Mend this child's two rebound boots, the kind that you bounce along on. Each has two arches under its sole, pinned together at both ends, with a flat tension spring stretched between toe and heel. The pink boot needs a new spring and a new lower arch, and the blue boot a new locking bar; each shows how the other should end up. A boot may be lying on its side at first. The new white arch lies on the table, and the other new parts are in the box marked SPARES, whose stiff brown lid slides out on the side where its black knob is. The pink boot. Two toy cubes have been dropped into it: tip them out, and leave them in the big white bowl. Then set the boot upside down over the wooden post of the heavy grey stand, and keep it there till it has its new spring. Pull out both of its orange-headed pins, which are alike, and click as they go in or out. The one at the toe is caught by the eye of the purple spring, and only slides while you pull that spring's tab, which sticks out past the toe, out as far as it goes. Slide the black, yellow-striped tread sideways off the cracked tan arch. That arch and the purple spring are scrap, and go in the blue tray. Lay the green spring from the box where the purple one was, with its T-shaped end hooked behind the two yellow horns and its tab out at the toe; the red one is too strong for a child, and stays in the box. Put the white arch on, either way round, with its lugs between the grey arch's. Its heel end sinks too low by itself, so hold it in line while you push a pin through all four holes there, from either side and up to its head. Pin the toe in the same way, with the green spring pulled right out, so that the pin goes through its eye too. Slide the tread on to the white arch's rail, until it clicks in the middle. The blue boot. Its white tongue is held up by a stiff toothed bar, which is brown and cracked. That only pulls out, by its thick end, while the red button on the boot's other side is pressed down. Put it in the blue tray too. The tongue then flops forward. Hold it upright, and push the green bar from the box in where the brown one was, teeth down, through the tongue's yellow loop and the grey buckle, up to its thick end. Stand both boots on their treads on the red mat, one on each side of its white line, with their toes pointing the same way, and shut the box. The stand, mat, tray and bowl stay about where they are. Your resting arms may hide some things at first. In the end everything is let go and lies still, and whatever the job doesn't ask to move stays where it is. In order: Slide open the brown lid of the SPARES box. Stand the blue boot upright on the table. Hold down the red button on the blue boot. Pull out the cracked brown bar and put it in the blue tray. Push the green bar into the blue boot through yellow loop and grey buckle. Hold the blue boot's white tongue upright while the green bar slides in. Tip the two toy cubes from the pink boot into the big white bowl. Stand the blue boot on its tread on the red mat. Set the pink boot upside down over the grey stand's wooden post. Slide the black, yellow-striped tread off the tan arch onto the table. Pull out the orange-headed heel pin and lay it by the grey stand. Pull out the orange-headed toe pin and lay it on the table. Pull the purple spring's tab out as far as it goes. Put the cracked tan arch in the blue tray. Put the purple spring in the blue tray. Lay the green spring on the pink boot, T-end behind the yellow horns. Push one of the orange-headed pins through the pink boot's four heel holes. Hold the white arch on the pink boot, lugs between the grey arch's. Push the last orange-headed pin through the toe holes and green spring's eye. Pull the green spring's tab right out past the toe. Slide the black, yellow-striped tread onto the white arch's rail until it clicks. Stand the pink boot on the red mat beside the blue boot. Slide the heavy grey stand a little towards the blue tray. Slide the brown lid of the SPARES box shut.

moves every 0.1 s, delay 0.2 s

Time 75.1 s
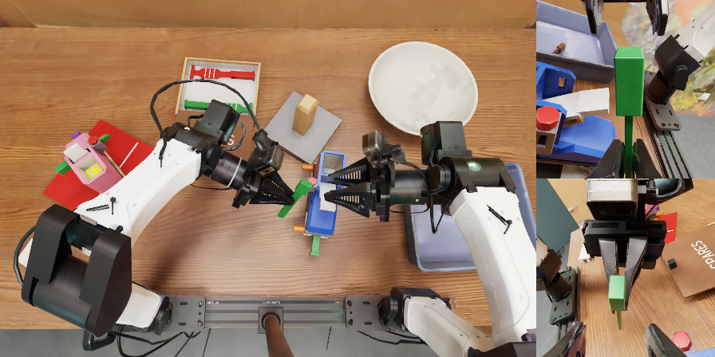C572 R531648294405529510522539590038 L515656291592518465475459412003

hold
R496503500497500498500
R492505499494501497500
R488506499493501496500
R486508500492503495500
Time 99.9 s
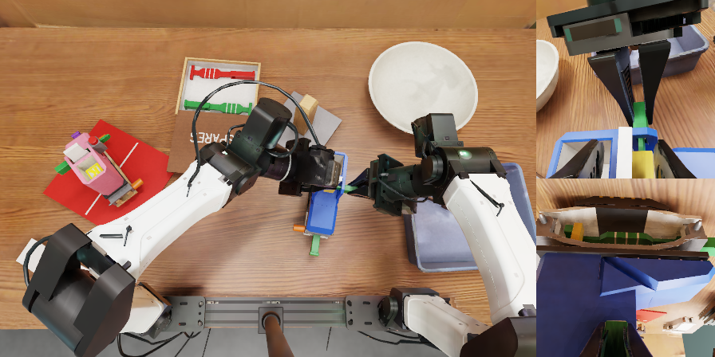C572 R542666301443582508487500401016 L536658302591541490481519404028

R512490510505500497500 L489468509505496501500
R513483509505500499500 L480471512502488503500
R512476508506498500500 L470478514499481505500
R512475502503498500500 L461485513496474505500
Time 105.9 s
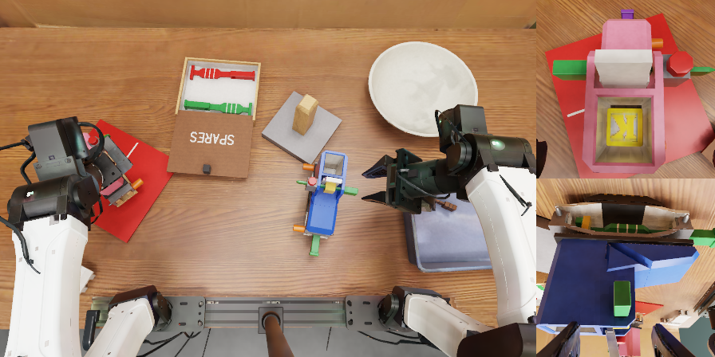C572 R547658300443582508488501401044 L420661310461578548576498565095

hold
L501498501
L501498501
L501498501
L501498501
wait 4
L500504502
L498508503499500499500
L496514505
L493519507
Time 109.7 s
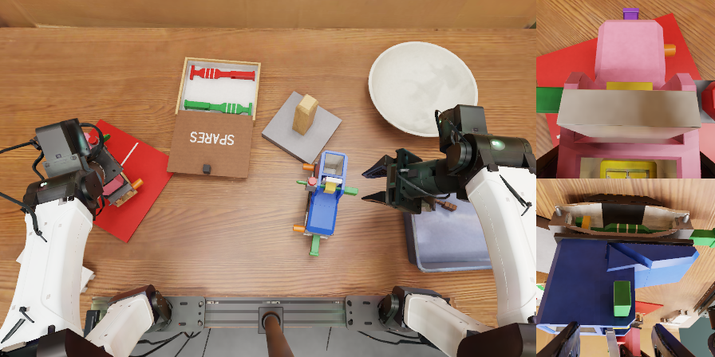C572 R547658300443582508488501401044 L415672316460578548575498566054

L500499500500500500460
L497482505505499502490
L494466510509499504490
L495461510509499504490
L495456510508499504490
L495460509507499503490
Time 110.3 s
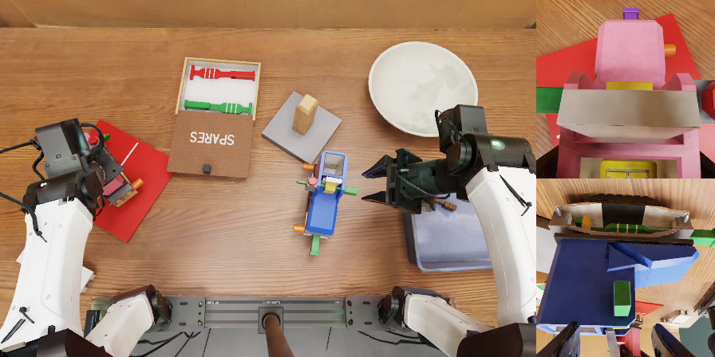C572 R547658300443582508488501401044 L415672315460578548575498566054

L495463509507499503490
L496467508506499503490
L496470507505499502490
L495469509506499503490
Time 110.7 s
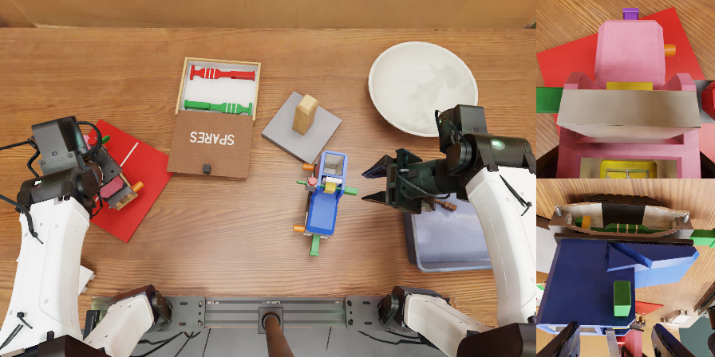C572 R547658300443582508488501401044 L415671314461580545575499566054

L494468512508499504490
L493468513508499504490
L493469513508499504490
L493469513508499504490
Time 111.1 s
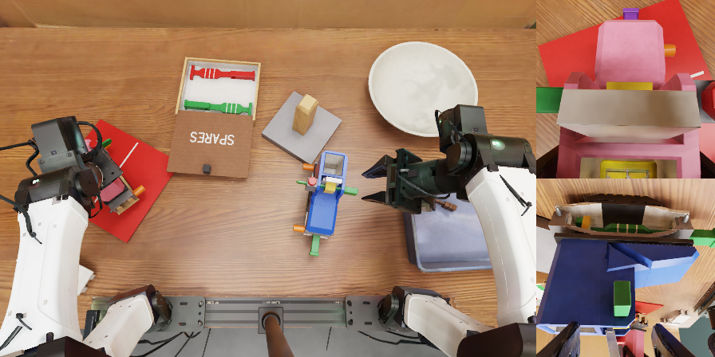C572 R547658300443582508488501401044 L416671312463582543576500565054

L493470513508499504490
L494473512508499504490
L495481507506499503490
L497489503503499503490
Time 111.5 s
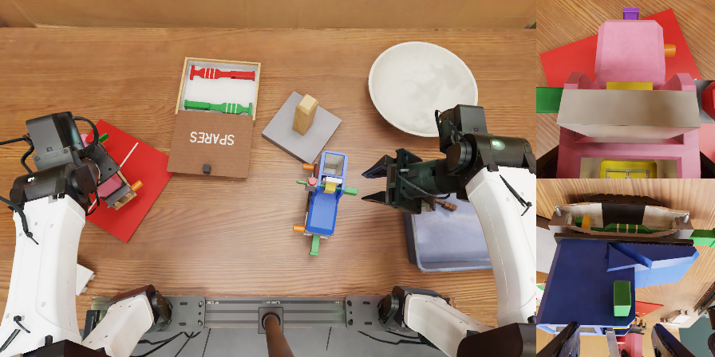C572 R547658300443582508488501401044 L415667314462580546576499565054

L497493502502499502490
L498494501
L499496501
L499497501
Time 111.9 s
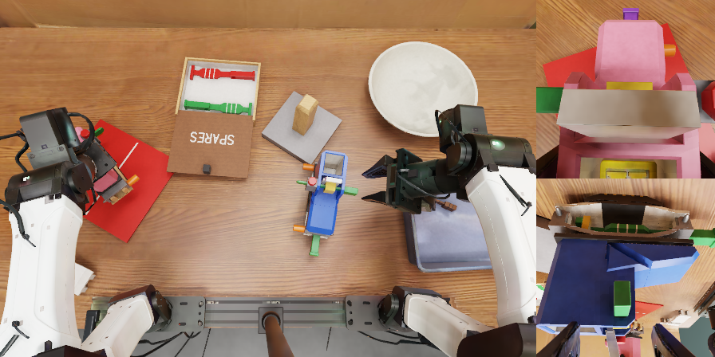C572 R547658300443582508488501401044 L415664316460578548575498566054

hold
hold
hold
hold
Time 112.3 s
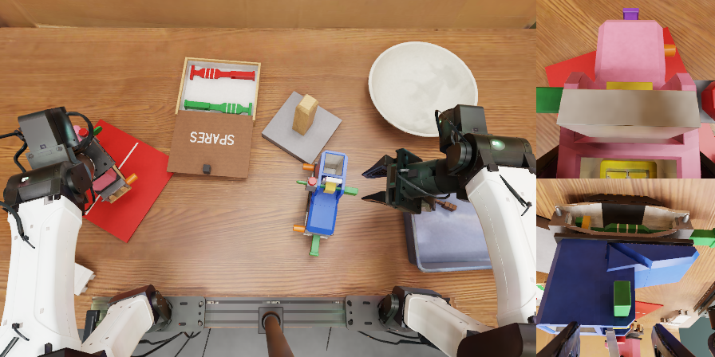C572 R547658300443582508488501401044 L414663316460578548575498566054

R500501495504497499500 L510497503501506499490
R500503490508494499500 L521495506502512498490
R500500487514491498500 L527490506502516498490
R500499487518489497500 L532488505502521497490
R499496488521487497500 L535486503501524497490
R497497488521486497500 L538483501501527497490
R495498489521484497522 L541481502502529497490
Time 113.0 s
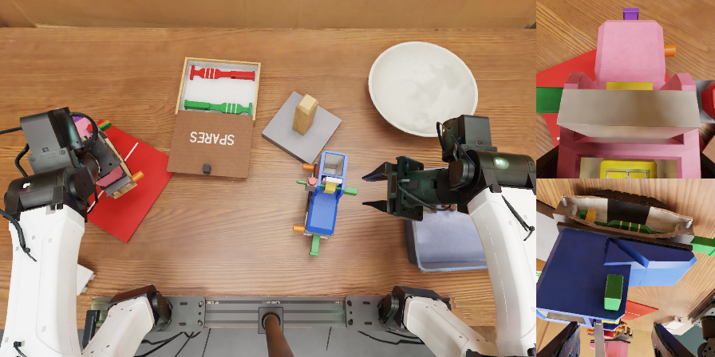C572 R547657297444582515495515401044 L420659317466576556583496556054

R492498490521483496522 L543480502503530497490
R492498491521482496510 L544480502503530497490
R492498491521482496500 L546480501503531497490
R492499492521482495500 L546480501503531496490
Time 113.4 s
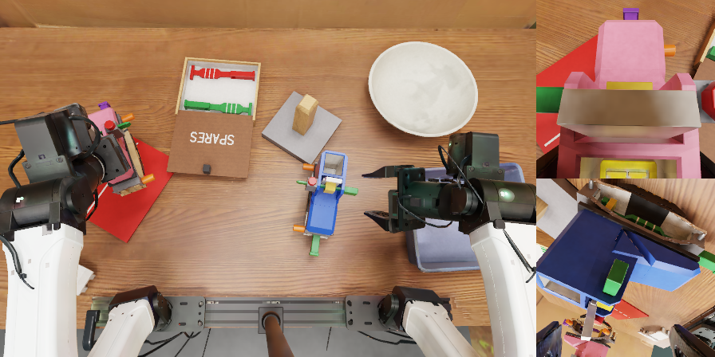C572 R546655294445579526509537408066 L430652315481574564594494534054

R492499492521482495500 L546480500503531496490
R491499493521482495500 L547482501502531495490
R491499493521482495500 L547485501501532495490
R491500493520481494500 L548484500501532495490
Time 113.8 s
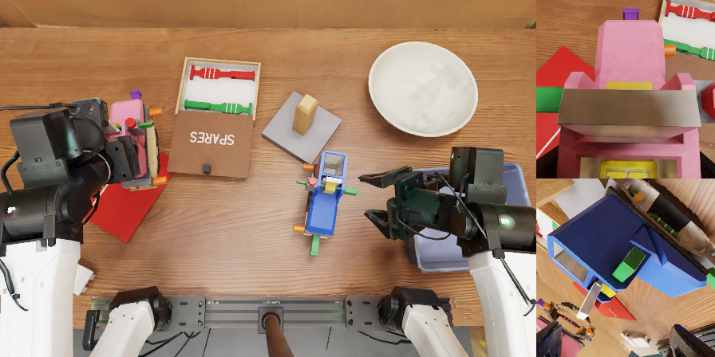C572 R545653292445575536525556421066 L441644315498572569599493509054

R491500493520481494500 L548483500501532495490
R490500494521481494500 L548484499501532494490
R490500494521482493500 L548484499501532494490
R490500494521482493500 L549484498501533494490
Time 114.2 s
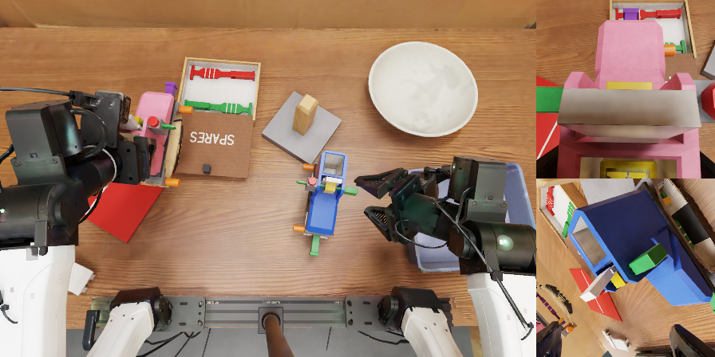C572 R544652291443570543542570442066 L453636313519570569598493480054

R490501495520482493500 L550483497501533494490
R490502495520482493500 L539482497501528497490
R489502495521482492500 L528482497501522500490
R489501495521482492500 L519489498501515500490
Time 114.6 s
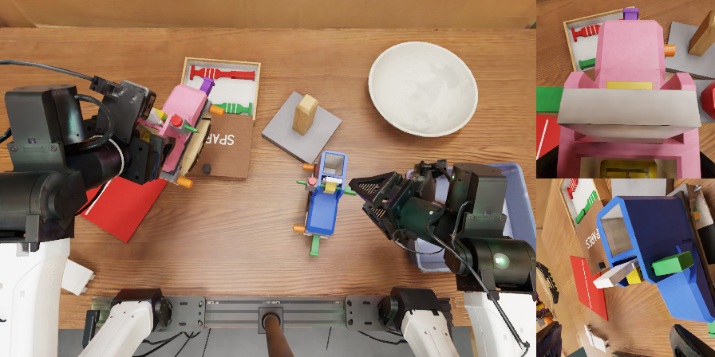C572 R542651291441565548553576462066 L462630312534568564591494458054

R489501495521482492500 L515498499500511498490
R490501496521483492500 L513505499497509497490
R489502495521483492500 L512507499496508496490
R489502495521483492500 L512507499496507496490
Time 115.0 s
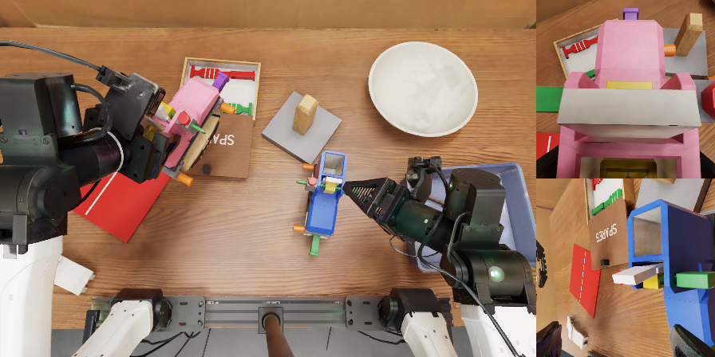C572 R540650291438558553563577489066 L464624312538567564586499449054

R489502496520483492500 L512507500496507495490
R489502496521483491500 L512505499497506495490
R488502496521483491500 L511503498498505495490
R488502496522484491500 L508502498499503496490
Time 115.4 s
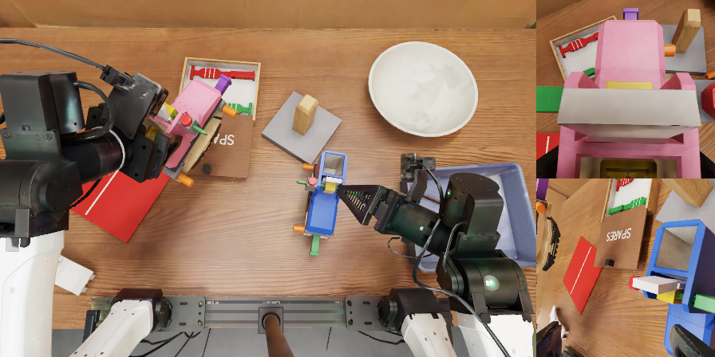C572 R538649291435551556569571515066 L465625312540568561585498447054

R488503497522484491500 L505502498499502498490
R488504497522485491500 L503503499
R488504497521485491500 L501503499
R491502497518488493500 L499503499
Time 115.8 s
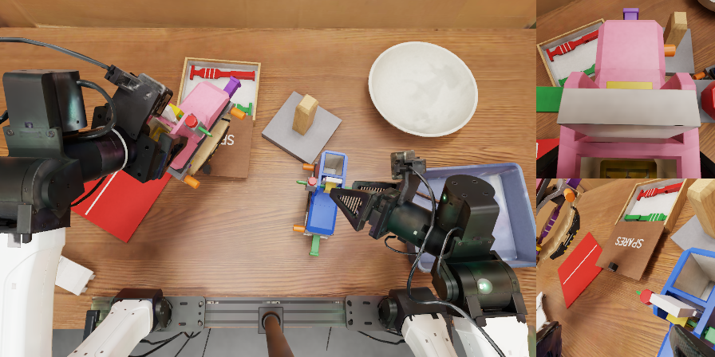C572 R536648293431544557571558540066 L467625311544567559583495444054

R494500498514491495500 L499503500
R495500498511494496500 L499503500
R496499499509495497500 L499503500
R496499499509495498500 L499503500
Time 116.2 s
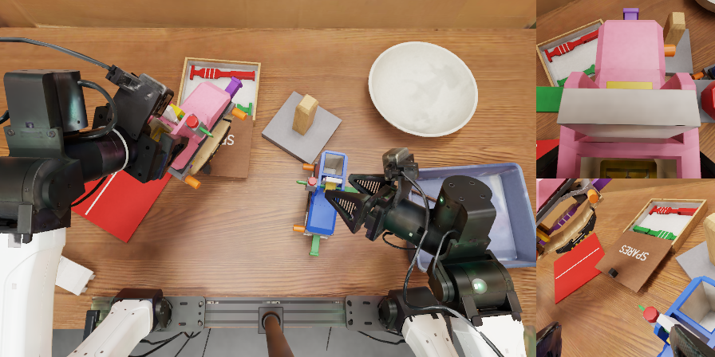C572 R534646294428538558569544557066 L468625311545567559583495444054

R497499500509496498500 L499503500
R497502499506496498500 L499503500
R498505497503497498500 L499503500
R498506497502498499500 L499503500
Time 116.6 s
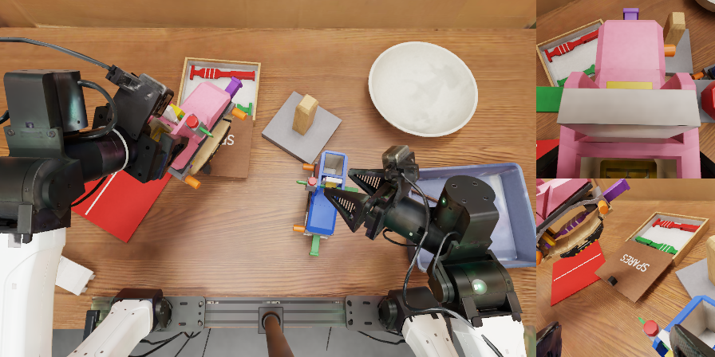C572 R534644295427535559569538562066 L468625311545567559583495444054

R498506497
R498506497
R498507497
R498506498
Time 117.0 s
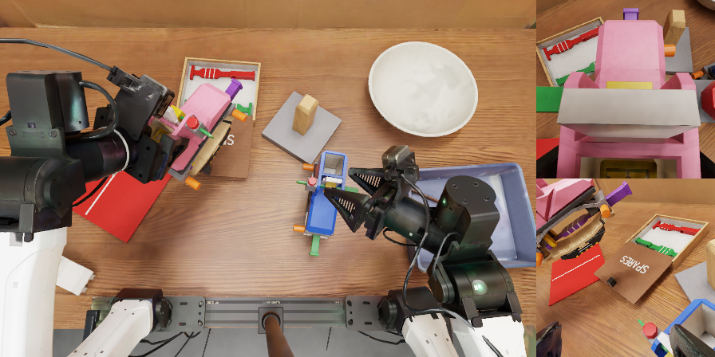C572 R534643295427534559569537563066 L468626311545568559583494444054

R499503498
hold
hold
hold
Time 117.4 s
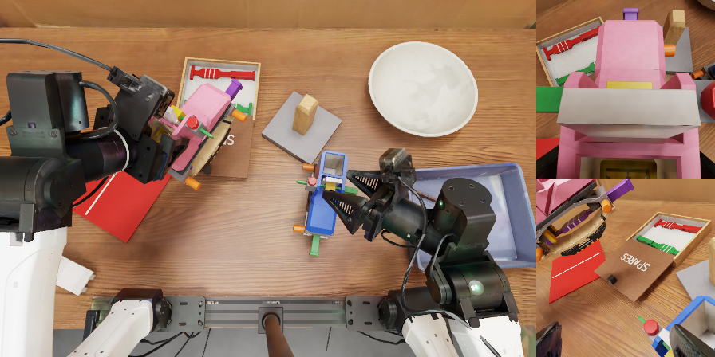C572 R533645295427534559568536564066 L468626311545568559583494444054

R496500501506496497500
R492498502513492495500
R490498502518489493500
R489501502519488491500
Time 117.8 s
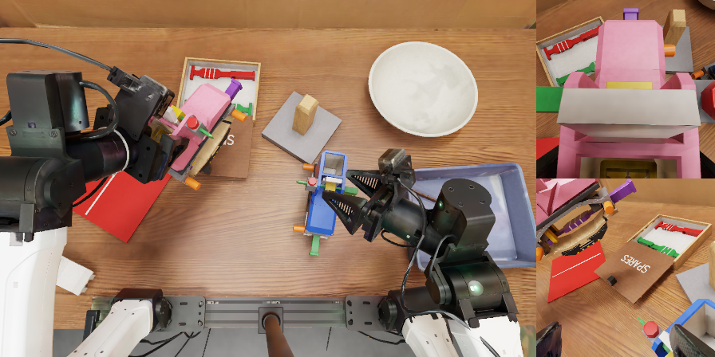C572 R533644295426533559567532567066 L467626311544568559583494444054

R489502502520488490500
R488502502521488490500
R488501503522489490500
R488501504521490491500
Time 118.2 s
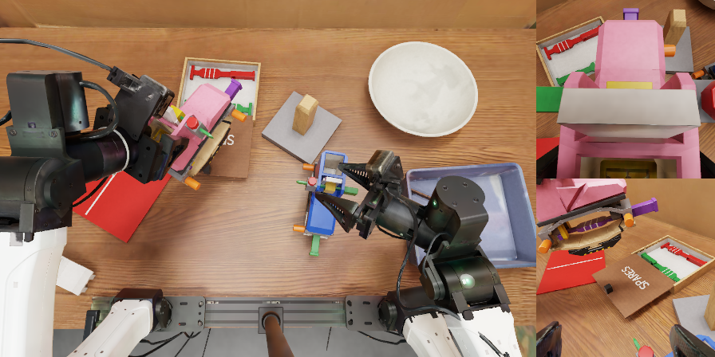C572 R529643297421526555559507581066 L467626311544568559583494444054

R489501505521490491500
R489501505521491492500
R488501505521491492500
R487501505521491492500
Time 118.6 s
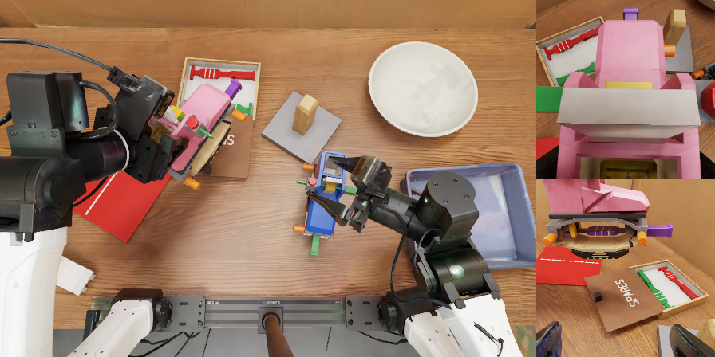C572 R526642300417520553550485585066 L467626311544568559583494444054

R487501506521491492500
R487502506522491492500
R487500507522492492500
R486498507523492493500
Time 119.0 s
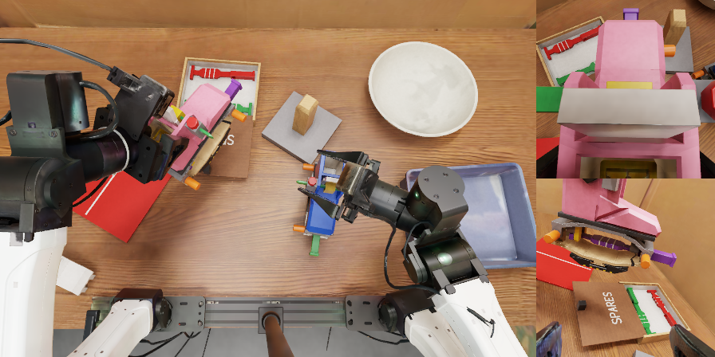C572 R522640303414514548540461583066 L467626311544568559583494444054

R486496508524492493500
R486494508524493493500
R485492509524493493500
R484487510526493494500
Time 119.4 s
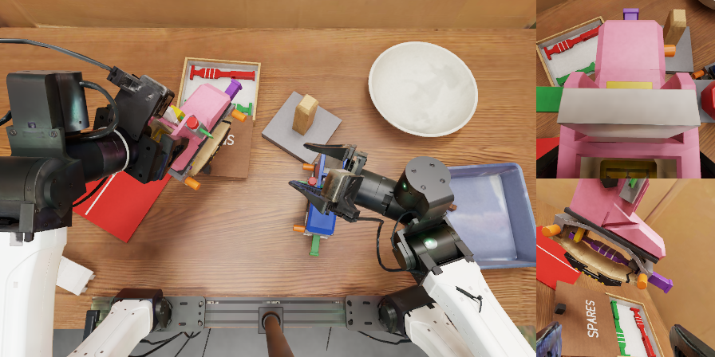C572 R517639307410510543528439574066 L467626311544568559583494444054

R483482513528493495500
R482478514529493496500
R482480515529494496500
R481484515528494496500
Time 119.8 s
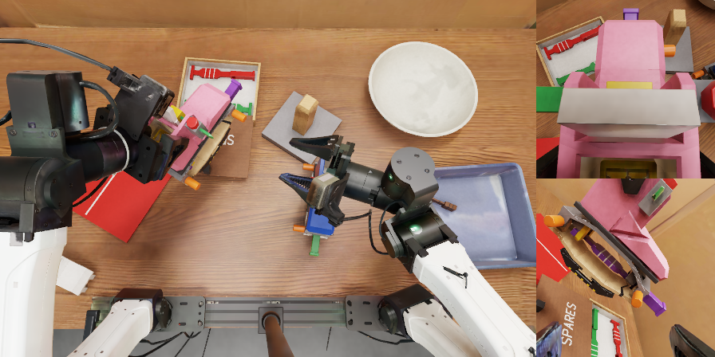C572 R512638310408507538518421559066 L467626311544568559583494444054

R480486515528494495500
R480486516528495495500
R479485518529495496500
R478486519529495496500
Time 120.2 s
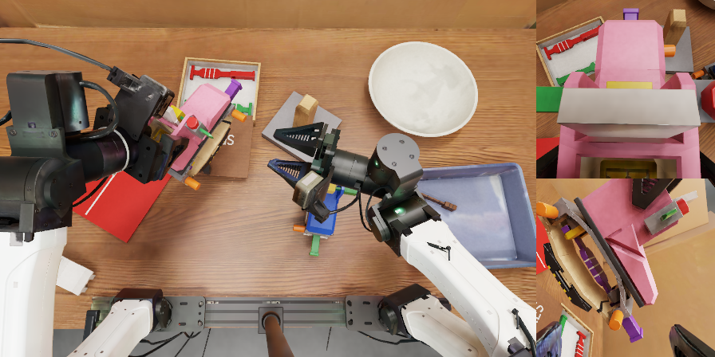C572 R506636315405503532509407537066 L467626311544568559583494444054

R477489521524495496500
R478490521520496496500
R480489520517497498500
R485489516513498499500
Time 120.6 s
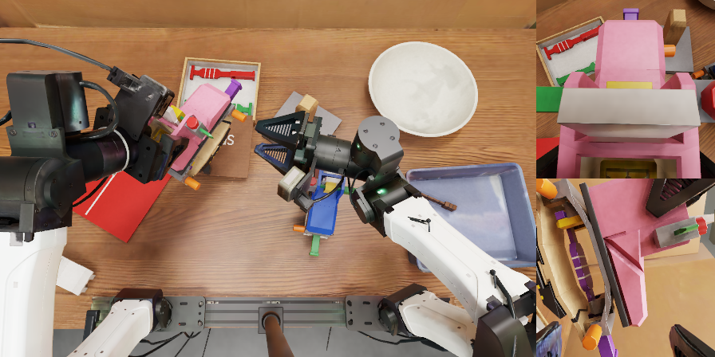C572 R499634320403502526501401513066 L467626311544568559583494444054

R488490514508500500500
R489489513504502500500
R489489514503503501500
R492489514502504501500
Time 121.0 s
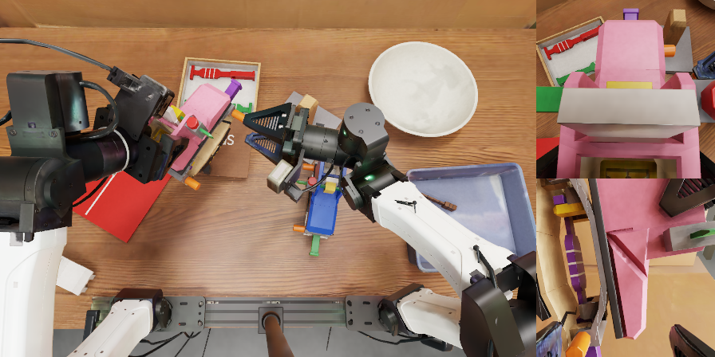C572 R495634323403502523498400503066 L467626311544568559583494444054

R493493512500503501500
R493494510
R492494508500502501500
R492494507
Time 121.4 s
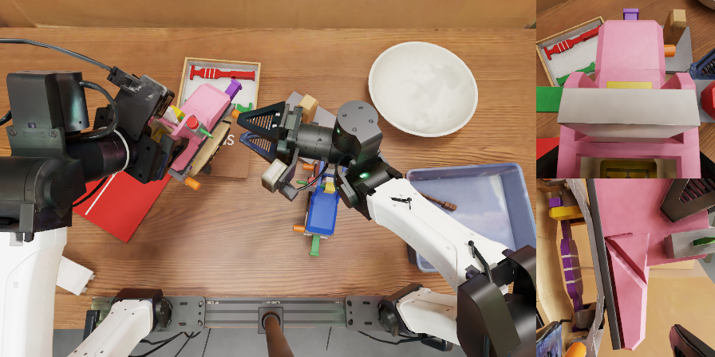C572 R493634324402502522498400502066 L467626311544568559583494444054

R494493509
R496493510
R498493512500503501500
R498493511500503501500
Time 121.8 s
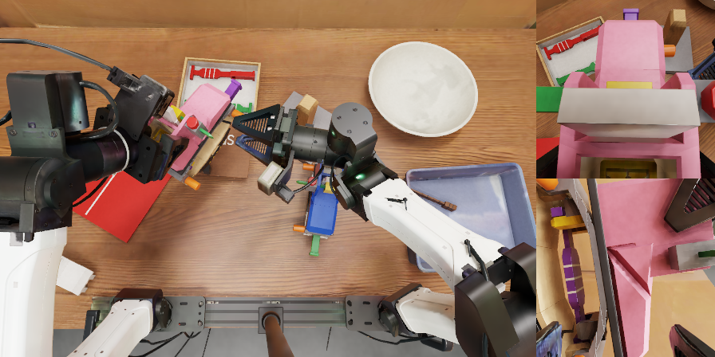C572 R491635323402503521498400502066 L467626311544568559583494444054

R498492511500503501500
R498492511500503501500
R499493509
R500496507
R500499504
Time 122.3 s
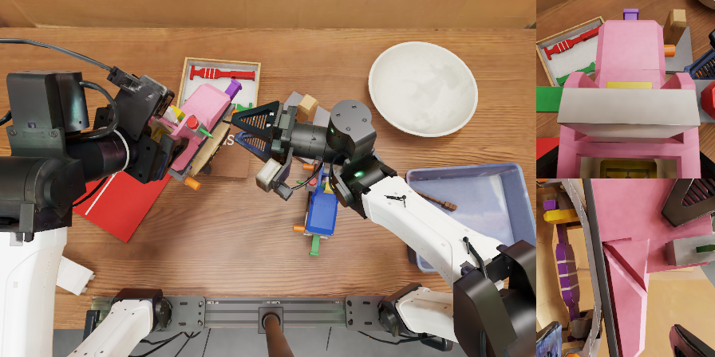C572 R490633324402502522498400501066 L467626311544568559583494444054

R500500503
hold
hold
hold
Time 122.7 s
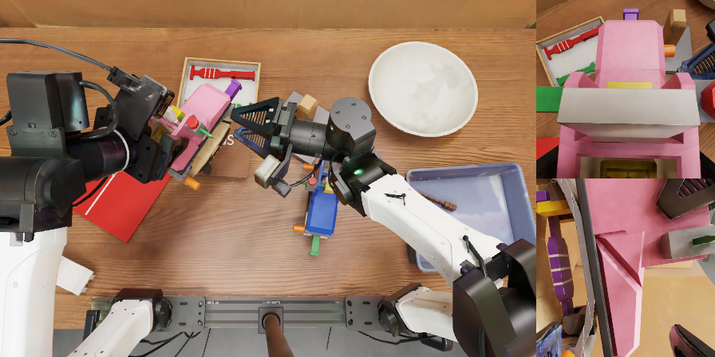C572 R490633325403502523499400501066 L467626311544568559583494444054

hold
R497500501
R493500502499501500500
R487501504
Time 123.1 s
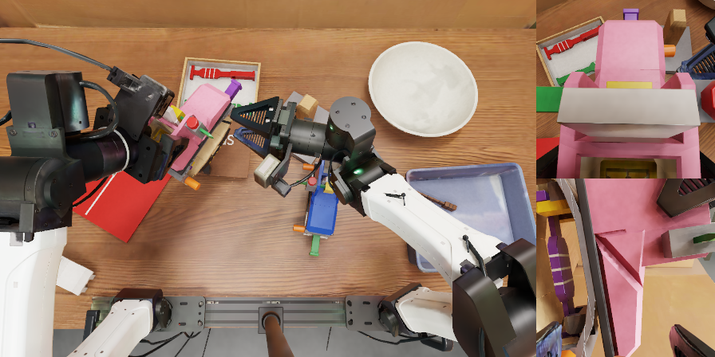C572 R490633325403502523499400502066 L467626311544568559583494444054

R481501504
R485501502
R486501502
R486500501
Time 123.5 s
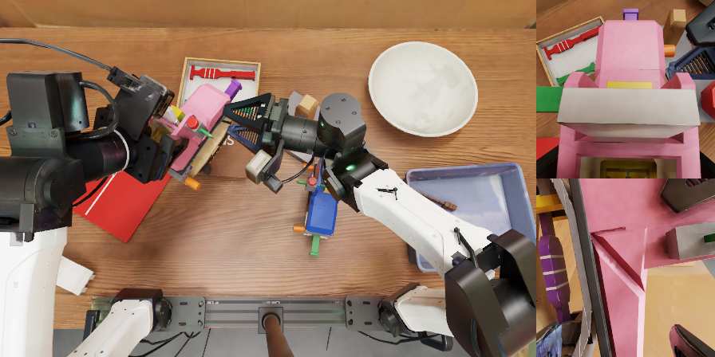C572 R487633327403502524498400503066 L467626311544568559583494444054

R485500501
R487500500
R488500500
R492499499
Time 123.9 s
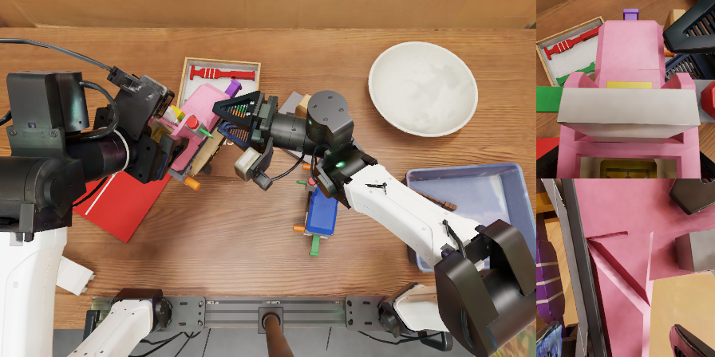C572 R483633329403502524498400503066 L467626311544568559583494444054

R492499499
R491499499500499500500
R489499499
R492500500
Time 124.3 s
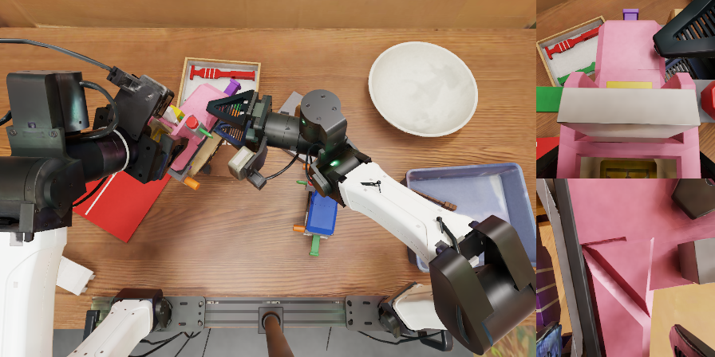C572 R480633329403502524498400503066 L467626311544568559583495444054

R495500500 L502499499
R497500500 L502499499
R498500500 L502499499
R498501500
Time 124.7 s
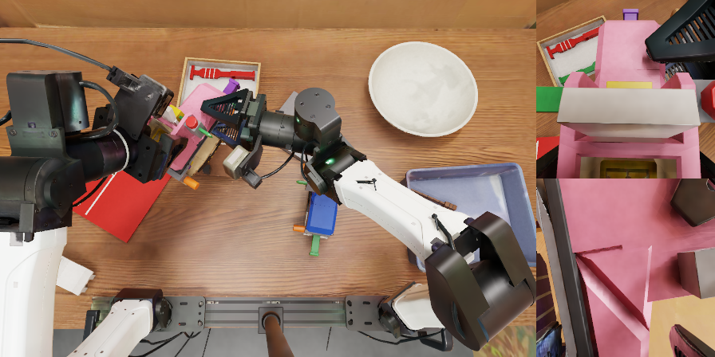C572 R478633329403502523498400504066 L467626311543568559583495445054

hold
hold
hold
hold
R500500500501500500460
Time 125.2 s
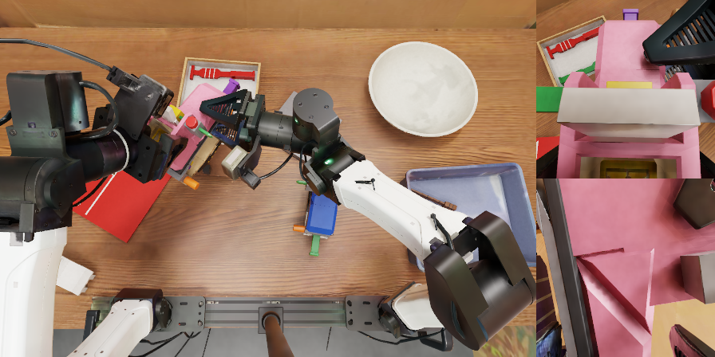C572 R478633329403503523498400504066 L467626311543568559583495445054

R500500500501499500460
R500498500502499501460
R501497499502499501460
R501498499502499501460
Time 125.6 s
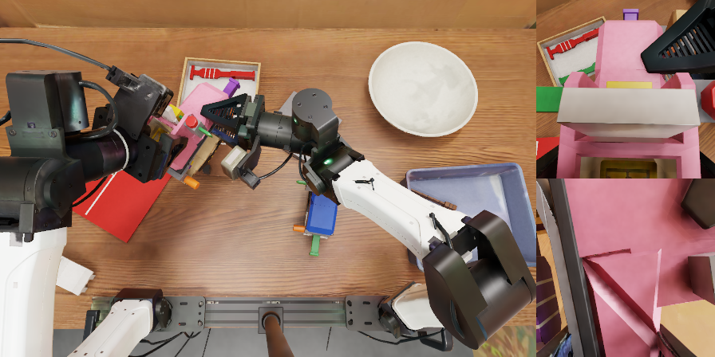C572 R478634329403503523498400505045 L467626311543568559583495445054

R501498499
R501498499
R501498499
R501498499
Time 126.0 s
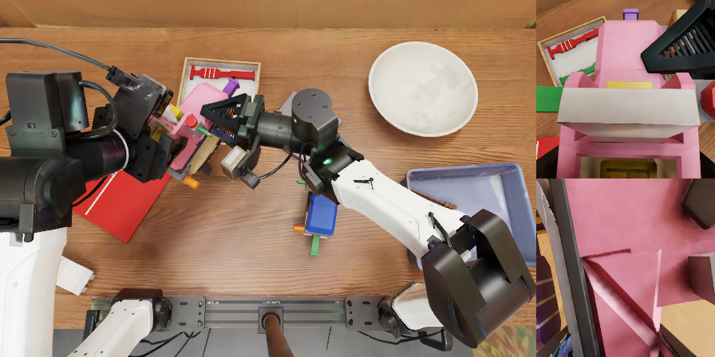C572 R477634329403503523498400504045 L467626311543568559583495445054

R501498499
R500498499
R500498499
R500498499
R500496499
R501493499502500501490
R501489498503500502490 L501500499500501499537
R501486498504500502490 L501500499500501499537
R501486498503500502490 L500500500500500500528
R501488498 L491504503499496504500
